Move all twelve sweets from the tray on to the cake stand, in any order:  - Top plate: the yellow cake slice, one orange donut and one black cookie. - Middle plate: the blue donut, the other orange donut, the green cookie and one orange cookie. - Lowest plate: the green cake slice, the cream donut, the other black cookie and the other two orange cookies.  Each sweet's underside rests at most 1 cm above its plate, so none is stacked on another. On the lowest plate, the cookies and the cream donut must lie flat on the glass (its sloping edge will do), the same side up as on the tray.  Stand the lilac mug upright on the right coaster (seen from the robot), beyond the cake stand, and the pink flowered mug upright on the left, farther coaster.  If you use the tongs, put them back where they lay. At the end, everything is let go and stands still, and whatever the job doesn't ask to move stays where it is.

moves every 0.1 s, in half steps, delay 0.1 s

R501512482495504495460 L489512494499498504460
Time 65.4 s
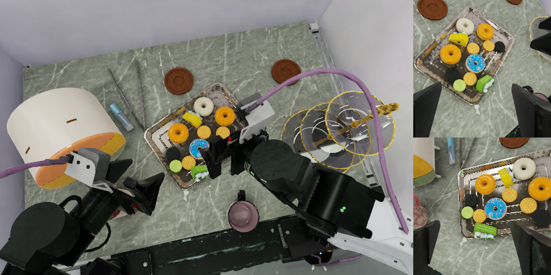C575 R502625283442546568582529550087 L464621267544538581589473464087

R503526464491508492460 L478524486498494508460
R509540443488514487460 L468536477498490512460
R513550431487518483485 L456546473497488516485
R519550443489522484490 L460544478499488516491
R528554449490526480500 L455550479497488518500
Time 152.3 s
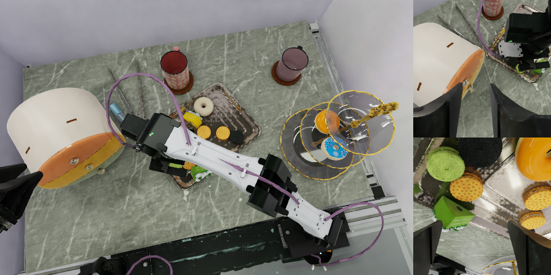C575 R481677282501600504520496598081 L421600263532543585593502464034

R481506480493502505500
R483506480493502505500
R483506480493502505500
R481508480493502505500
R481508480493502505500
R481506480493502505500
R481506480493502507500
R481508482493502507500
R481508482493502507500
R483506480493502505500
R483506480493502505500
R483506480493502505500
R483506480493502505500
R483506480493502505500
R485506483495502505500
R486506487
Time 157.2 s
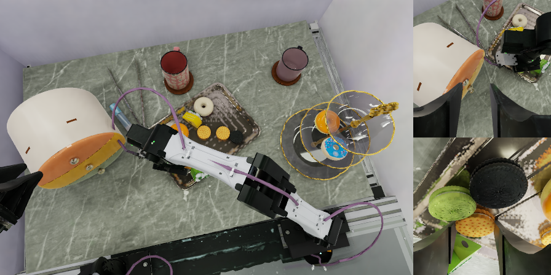C575 R479690279499600501518499598045 L421600263532543585593502464034

R500476500500500500494
R500450500500500498494
R510412502501498496504
R524384503499496494500
R572386498498492481500
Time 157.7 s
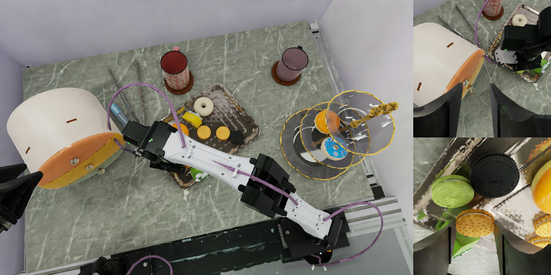C575 R478683280496600502517499599045 L421600263532543585593502464034

R613398496494488470500
R633416496492484466500
R632412503495484473500
R622410510498484479500
R588426511502488488500
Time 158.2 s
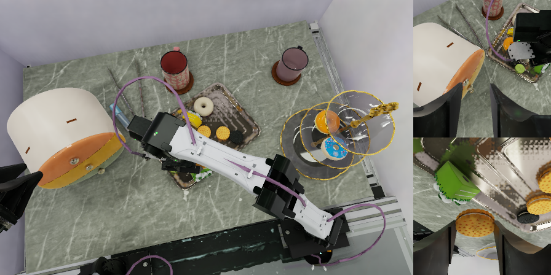C575 R492672278511599496509503600045 L421600263532543585593502464034

R582432508502486490500
R586438507502484490500
R603434506502482488500
R584438510503486493500
R583436512505484497500
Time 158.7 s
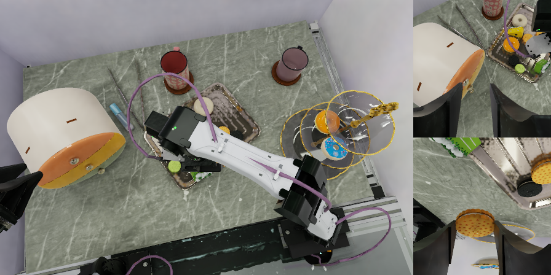C575 R506664278518598495500506600045 L421600263532543585593502464034

R586440511506482499500
R601442505505478497500
R576448509506484499500
R573446512510484502500
R577452511508482500500
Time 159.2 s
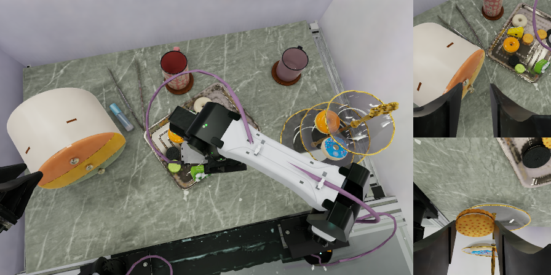C575 R519656278518598496490506599045 L421600263532543585593502464034

R599452505507478497500
R578456509508484500500
R578452507510482500500
R578452505510480500500
R596452500511478496500
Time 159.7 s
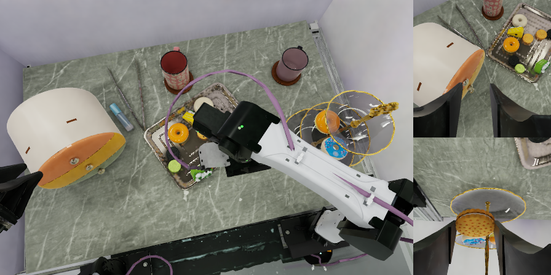C575 R532650278517598500479503598045 L421600263532543585593502464034

R607452507511480498500
R610454509511480496500
R612462510509480494500
R607488517506484491500
R599508524502488490500
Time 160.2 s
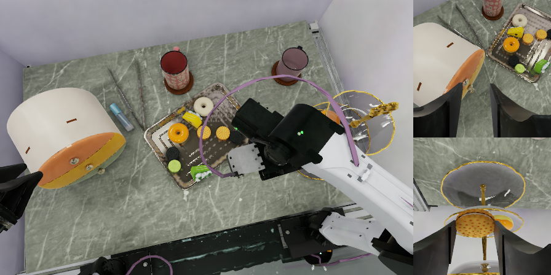C575 R549644278515599507469498595045 L421600263532543585593502464034

R588522529502492490500
R565520531503492493500
R546522525505492495500
R533518521507492497500
R529520516507496497500
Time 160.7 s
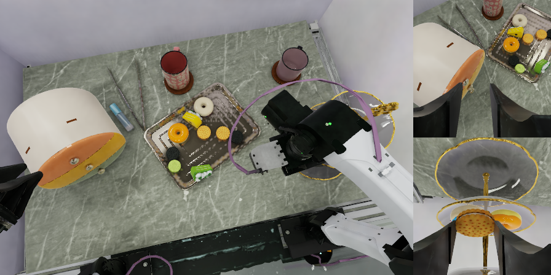C575 R562649282518598505466502594045 L421600263532543585593502464034

R528516514509498498500
R524512513509498498500
R522508510509500498500
R522504510507500497500
R525506509507502497500
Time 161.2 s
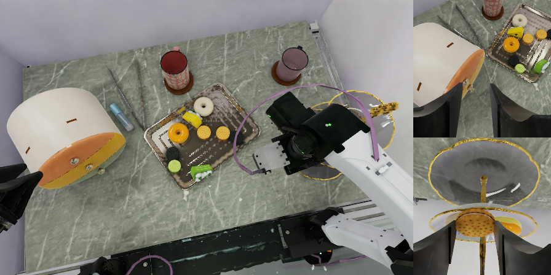C575 R564653283518598505464501593045 L421600263532543585593502464034

R525506507507502497500
R522502504507502497500
R518496503507502497500
R516492503507502497500
R516492501505502497500
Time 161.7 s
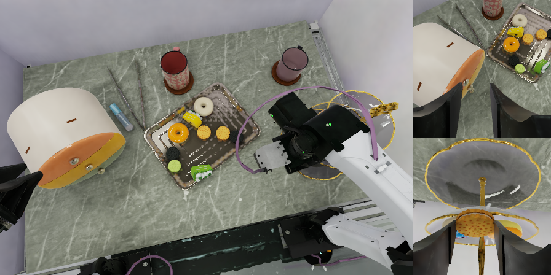C575 R565655284517598506464501593045 L421600263532543585593502464034

R518492501505502497500
R518492500505502497500
R518492500505502497500
R516492499505502497500
R516492499505502497500
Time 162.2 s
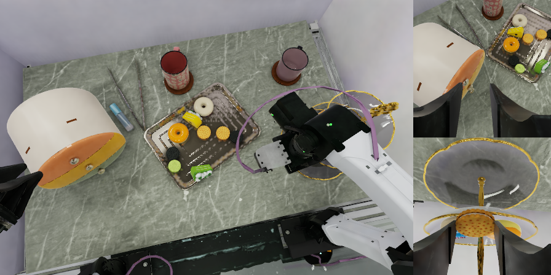C575 R565655285517598506463500593045 L421600263532543585593502464034

R516492499505504497500
R516492499505504497500
R517492497505504495500
R517492497505504495500
R517492497505504497500
R516492499505504497500
R516492499505504497500
R517492497505504497500
R517492497505504497500
R517492497505504497500
R517492497503504496500
R516492499503504496515
R515492499503504496515
R513494498503502496512
R513494498
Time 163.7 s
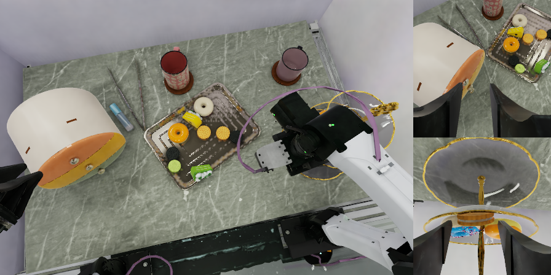C575 R566655285517598507464500593058 L421600263532543585593502464034

R501472494
R490450490
R460426476
R434410465
R421438458498506498500
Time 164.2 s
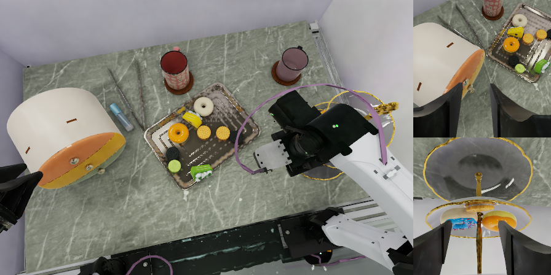C575 R561648284516598510462497592058 L421600263532543585593502464034

R425470457493510497500
R431492458488512498500
R427508467484510499500
R421516476483508503500
R418526482479508504500
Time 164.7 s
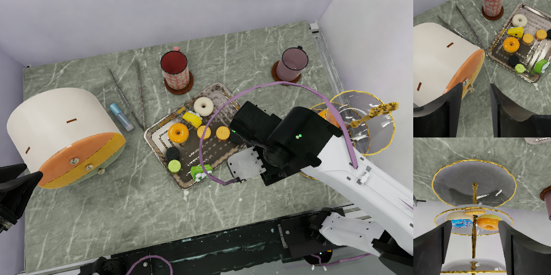C575 R544644279516598508459499591058 L421600263532543585593502464034

R442520485483508503500
R438518486482506507500
R432518485484504509500
R413522485482500511500
R432520485484500507500
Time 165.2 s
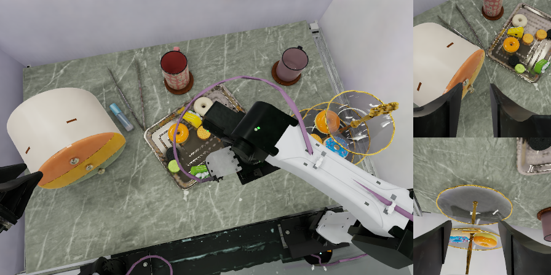C575 R532649278513599498459507591058 L421600263532543585593502464034

R429522486482500507500
R427522488482502509500
R411524487482502511500
R434520483484502507500
R433522479482502507500
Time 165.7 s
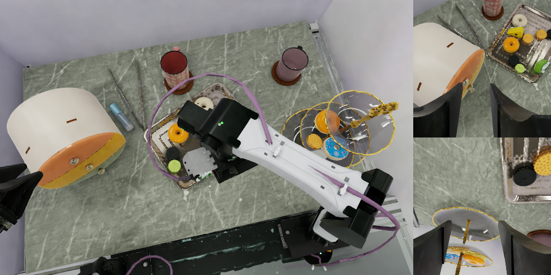C575 R518654278509599489456514589058 L421600263532543585593502464034

R428522482482502509500
R411526485480500510500
R436524481480500506500
R438522476480500508500
R436514475482500511500
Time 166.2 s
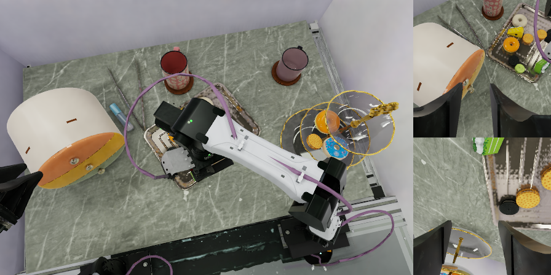C575 R504660278504598482454518587058 L421600263532543585593502464034

R420510480485498515500
R431512478485498513500
R452520472482498507500
R467522473483500503500
R470524476485500501500
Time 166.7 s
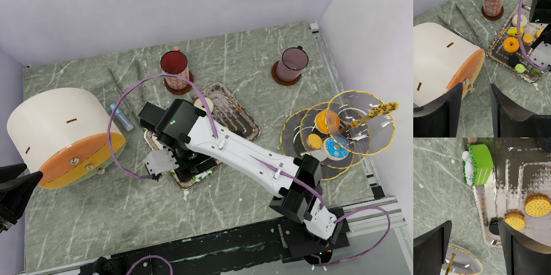C575 R492663276497597476451520585058 L421600263532543585593502464034

R474522477488500500500
R478520477490500500500
R478514479489500502500
R477512483491502502500
R476512485491502502500
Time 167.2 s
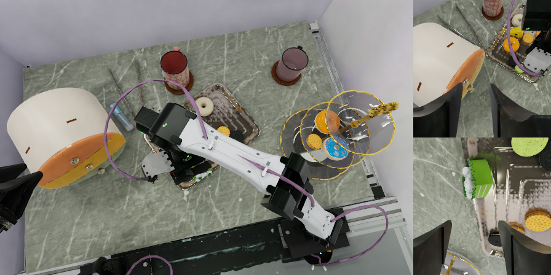C575 R489668274498596472450524583058 L421600263532543585593502464034

R477514483491502502500
R481512482491502502500
R485506485493502503500
R486502487493502503500
R488502487494502501500
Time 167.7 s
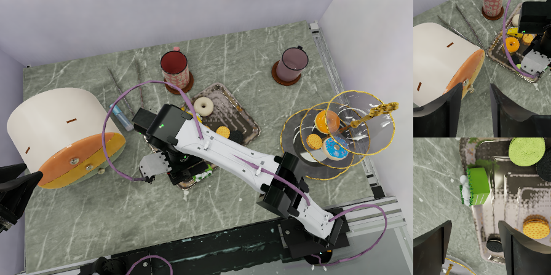C575 R488669274498595470450525583058 L421600263532543585593502464034

R488502487
R490502488
R494500487494502501500
R495500485494502501500
R495500485494502501500
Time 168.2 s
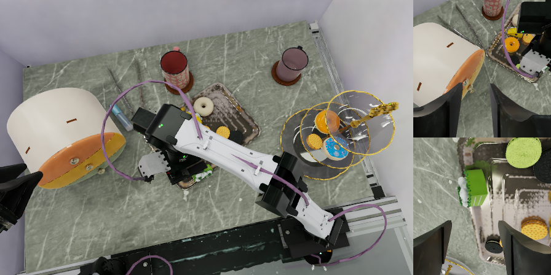C575 R487670274497595470450524583058 L421600263532543585593502464034

R495500485
R494500487
R495500485
R496500487
R496500489
R498500489
R498500489
R498500491
R498500489
R498500489
R498500491
R498500491
R498500491
R498500489
R500516488496502499509
R505532485496504497509
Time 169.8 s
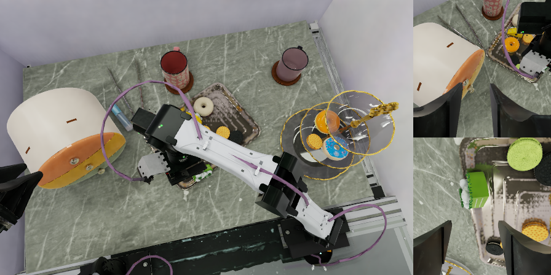C575 R486670273497595469450525583059 L421600263532543585593502464034

R508550481496504497507
R503546482
R494532489502502509500
R487506495504502513500
R484494497505502515500
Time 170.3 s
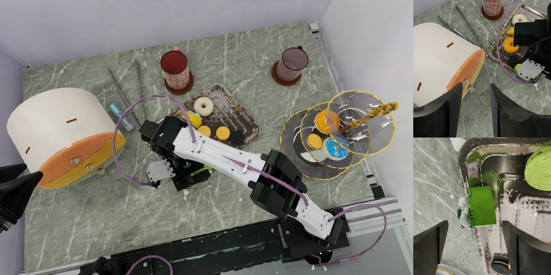C575 R490683270503594465452532582067 L421600263532543585593502464034

R484488497505502515500
R491488494504502511500
R491490492502502509500
R491492492502502509500
R495494493502502509500
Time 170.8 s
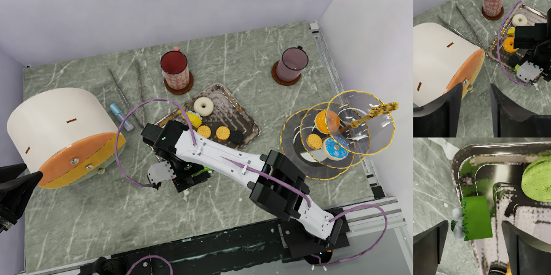C575 R489686270501594467451529582067 L421600263532543585593502464034

R495494493502502509500
R493486495502502509500
R493486495501502506500
R493484495501502506500
R493484495501502506500
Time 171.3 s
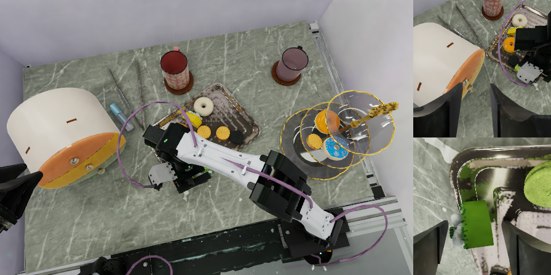C575 R490688269500594467451529583067 L421600263532543585593502464034

R493484495501502506500
R493484495501500506500
R493484495501500506500
R493484495501500506500
R493484495501500506500
R493484495501500506500
R493484495501500506500
R495484495
R496486497
R500486500
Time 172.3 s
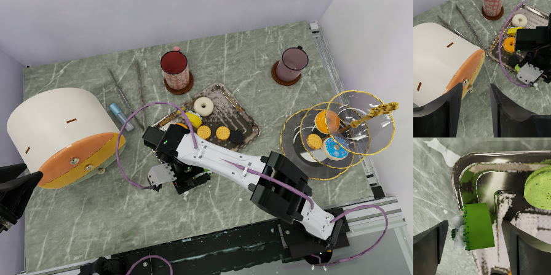C575 R489687268498594467451528582067 L421600263532543585593502464034

R502490502
R502492500
R502492500
R502492502
R504492503
R504492503
R504492503
R504492501
R502492500
R502492500
R504494501
R504494501
R502494500500502500494
R502494502500502500494
R502494502500502500488
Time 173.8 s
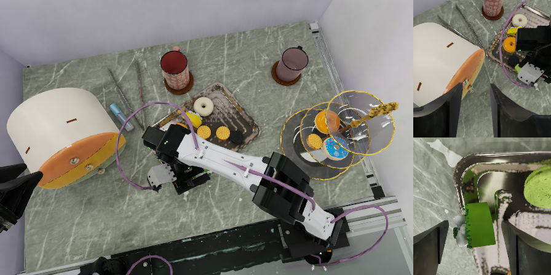C575 R489687268497594467450527582064 L421600263532543585593502464034

R502494502500502500488
R502494502500502500488
R502494502500502500488
R502494502500502500488
R502494502500502500488
